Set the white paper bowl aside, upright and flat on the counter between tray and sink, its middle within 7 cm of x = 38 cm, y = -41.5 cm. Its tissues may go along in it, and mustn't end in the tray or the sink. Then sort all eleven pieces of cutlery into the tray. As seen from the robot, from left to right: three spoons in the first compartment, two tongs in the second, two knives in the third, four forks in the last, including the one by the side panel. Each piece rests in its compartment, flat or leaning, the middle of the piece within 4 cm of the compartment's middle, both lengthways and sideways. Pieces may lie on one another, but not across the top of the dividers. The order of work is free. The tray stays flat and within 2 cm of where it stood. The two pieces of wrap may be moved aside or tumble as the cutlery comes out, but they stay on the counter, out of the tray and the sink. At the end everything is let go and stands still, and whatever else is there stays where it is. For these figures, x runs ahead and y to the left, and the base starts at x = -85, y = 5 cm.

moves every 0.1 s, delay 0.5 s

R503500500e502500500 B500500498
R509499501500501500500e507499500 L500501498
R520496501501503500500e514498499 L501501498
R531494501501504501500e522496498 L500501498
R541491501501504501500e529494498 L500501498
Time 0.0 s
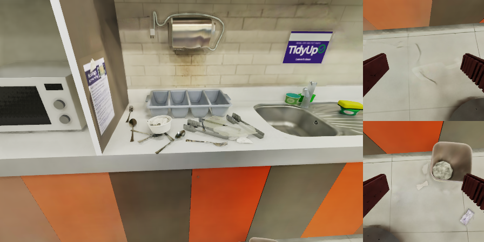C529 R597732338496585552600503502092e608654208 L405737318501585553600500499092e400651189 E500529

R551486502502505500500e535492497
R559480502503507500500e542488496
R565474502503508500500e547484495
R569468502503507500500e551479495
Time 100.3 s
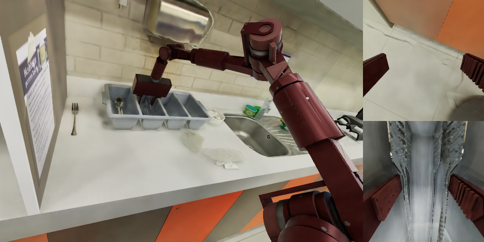C530 R486610452487594532593500538062e565511375 L377735223462585537570500572092e467648131 E451540

R470470464506499502500
R464481455507498502500
R461491452507497503500
R461496452508497503500
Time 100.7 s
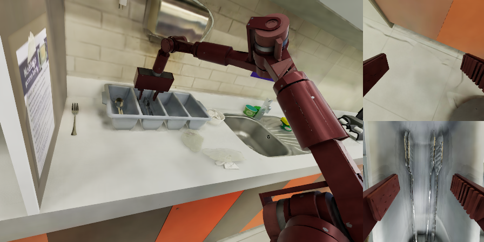C530 R486597452488594532593499538064e565506371 L377735223462585537570500572092e467648131 E451540

R462498452508497502500
R462499452508497502500
R461499452508497502500
R462504452508497502500
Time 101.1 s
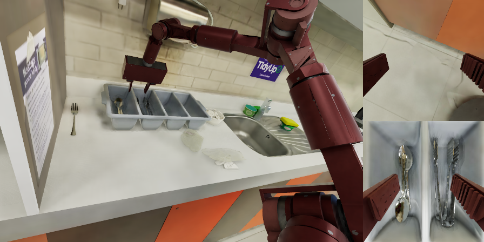C530 R471589433482590540592501539064e562496362 L377735223462585537570500572092e467648131 E451540

R463509453507498503500
R470520462506498502500
R477529472505498501500e464504474
R489532486503498499500
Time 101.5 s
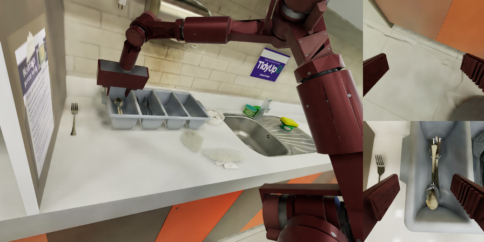C530 R455589412477584550591500542064e552488350 L377735224462585537570500572092e467648131 E451540

R497531496
R500524500
R500517500
R500509500
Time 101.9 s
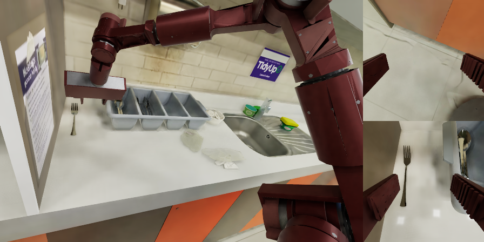C530 R442596395472578556590501544064e539486338 L377735223462585537570500572092e467648131 E451540

R500502501e501503505
Re502502505
hold
hold
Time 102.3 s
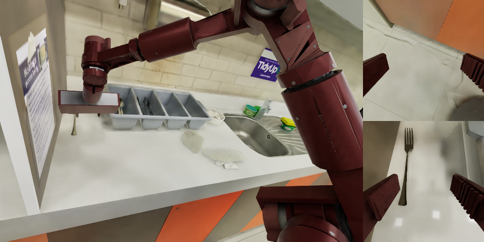C530 R441607394472577557589499545064e532489336 L377735223462585537570500572092e467648131 E451540

hold
R496504496503497502529
R493508493505494503529
R494517493505494502508
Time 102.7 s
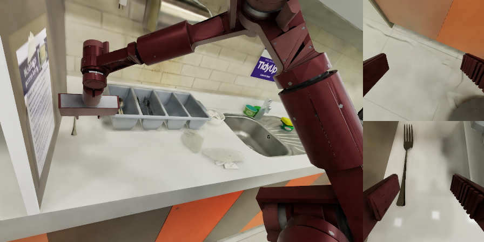C530 R441607394472577557589499546064e531490336 L377735223462585537570500572092e467648131 E451540

R495526494504495502500
R497525496503496500500e490514510
R499522499e498515520
R500516500
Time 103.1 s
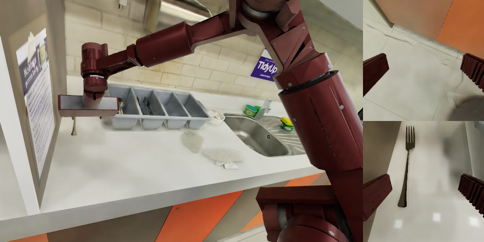C530 R440609392467575558587500549092e529491334 L377735223462585537570500572092e467648131 E451540

R500510500
R500505500e502505509
Re504503509
hold
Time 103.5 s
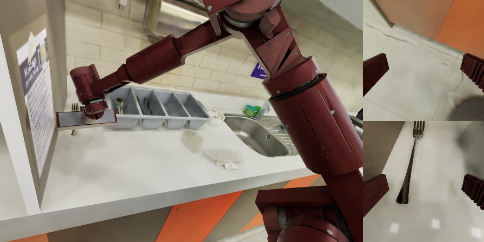C530 R439619391463571560585499553092e524494333 L377735223462585537570500572092e467648131 E451540

hold
hold
R500500500500500500460
R500500500500500500460
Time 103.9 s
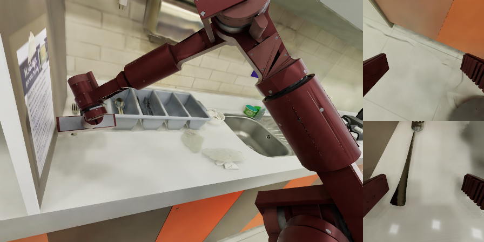C530 R438621391463571560585499553092e523496336 L377735223462585537570500572092e467648131 E451540

R501501500500500500460
R500501500500500500460e504502508
R500500501500500500461e504502508
R500500500499500500476
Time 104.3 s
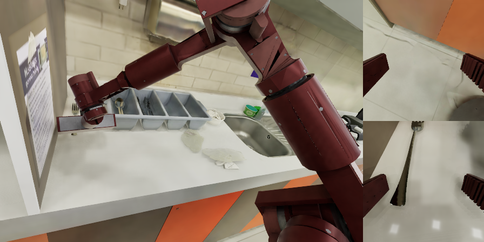C530 R438621391463571560584499554070e524497337 L377735223462585537570500572092e467648131 E451540

R500500500500500500486
R500500500500501500486
R500501500500500500486
hold
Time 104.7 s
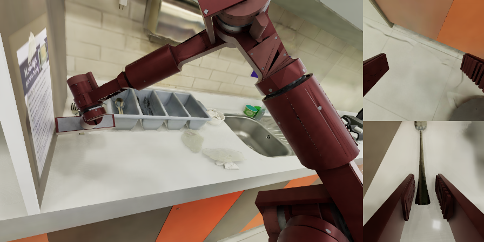C530 R437621391462571560584499554015e524497338 L377735223462585537570500572092e467648131 E451540

hold
hold
hold
R501490500
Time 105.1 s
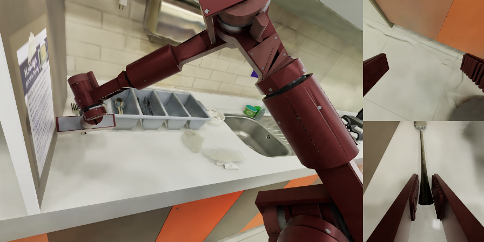C530 R438621391463571560584499554015e525497338 L377735223462585537570500572092e467648131 E451540

R501480501
R504468505
R508460509e530483508
R516454516499502500490e539481510
R522450521499503500490
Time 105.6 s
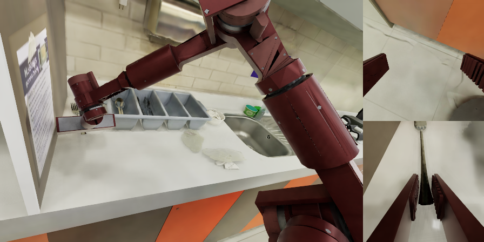C530 R439621391463572559584499554015e527496339 L377735223462585537570500572092e467648131 E451540

R534460524499503501490
R544470527498503500490
R549481528498504500490
R552489528499504500490
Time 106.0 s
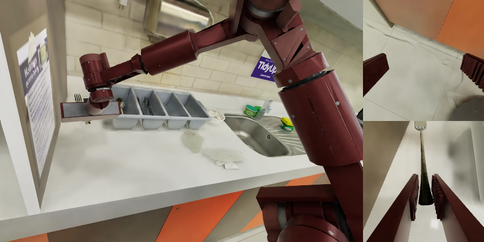C530 R441607394464572560584498554015e535490340 L377735223462585537570500572092e467648131 E451540

R555494528499503499490
R555498527498503500490
R554499526498503500490
R554499526498504500490
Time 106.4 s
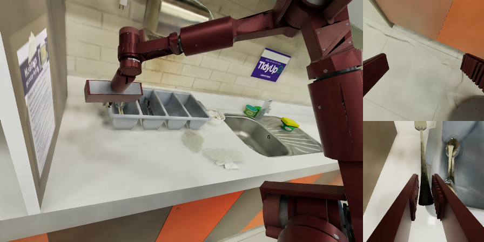C530 R457592404466573559586499551015e555483345 L377735224462585537570500572092e467648131 E451540

R555499527498504500490
R555500527498503499490
R555500526498504499490e543508502
R555500526498504500490e543509500
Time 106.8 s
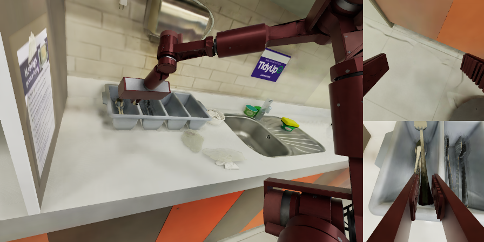C530 R483589418470575559589499546015e577481350 L377735224462585537570500572092e467648131 E451540

R555499526499503500490
R554500526499504500490
R554501526498504500490
R555501526498503500490
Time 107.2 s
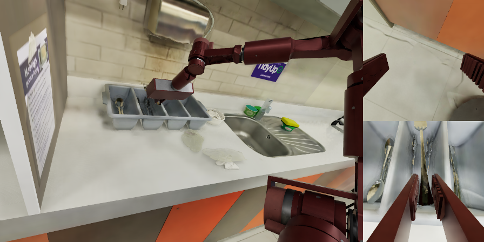C530 R507589431474577559591498542015e597484352 L377735224462585537570500572092e467648131 E451540

R552508524498503500490
R549515523498504500490
R530529514
R512540505
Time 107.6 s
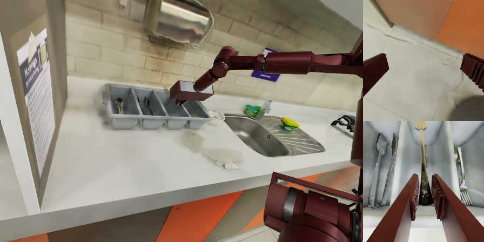C530 R530589442478578559592498538015e615490352 L377735224462585537570500572092e467648131 E451540

R505539501
R501533500
R500524499
R500517500
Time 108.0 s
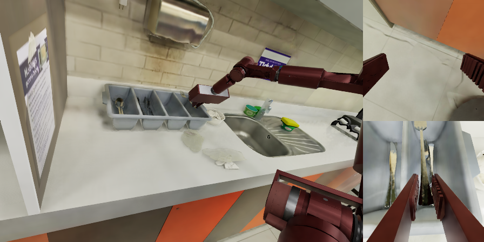C530 R551595452481579558594498533015e627497353 L377735224462585537570500571092e467648131 E451540

R500509500
R500503500
hold
hold
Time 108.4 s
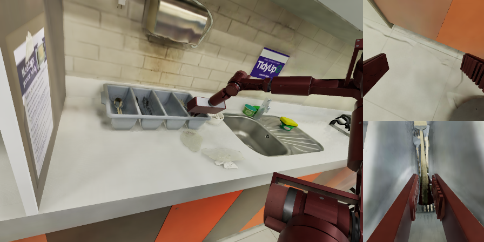C530 R550609452480579558594499534015e625500357 L377735224462585537570500572092e467648131 E451540

R500499500500500500516
R500499500500500500516
R500491500500500500506
R500482500
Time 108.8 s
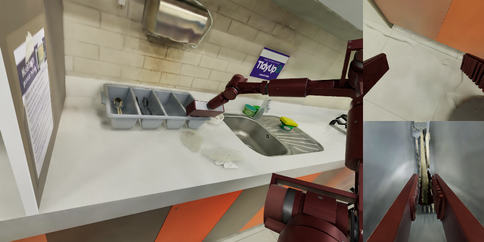C530 R550611452480579558594499534015e624501359 L377735224462585537570500572092e467648131 E451540

R500470500
R501462499499500500500
R508455494495500499500
R514452489491501498500
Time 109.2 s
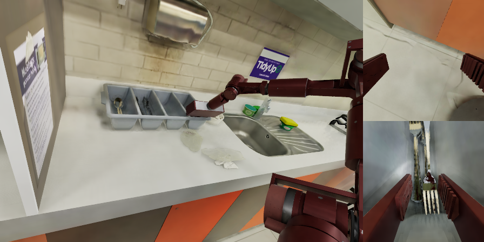C530 R550610452480579558594498534031e625500358 L377735224462585537570500572092e467648131 E451540

R518458486489501497500
R520466484488500496500
R519475485488501497500
R517481487490501497500
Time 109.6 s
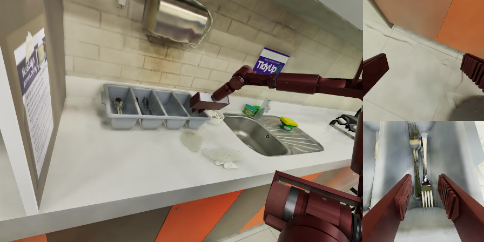C530 R553596451482582554594498534031e629499353 L377735224462585537570500572092e467648131 E451540

R514487491492500498500
R509491493494500499500
R505496496
hold
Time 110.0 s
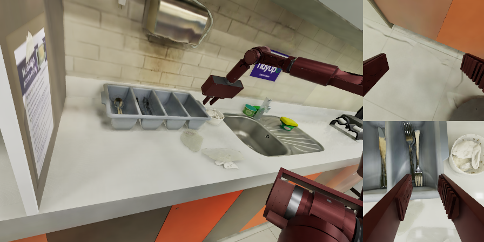C530 R562581444488591539594498533031e633498349 L377735224462585537570500572092e467648131 E451540

hold
hold
hold
hold
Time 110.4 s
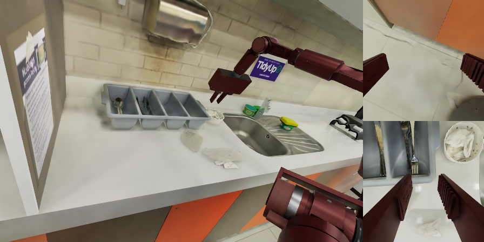C530 R566576441490594531594499533031e632497349 L377735224462585537570500572092e467648131 E451540

hold
hold
hold
hold
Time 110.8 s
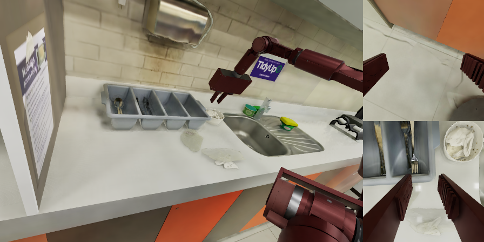C530 R566576441490594531594499533031e632497349 L377735224462585537570500572092e467648131 E451540

hold
hold
hold
hold
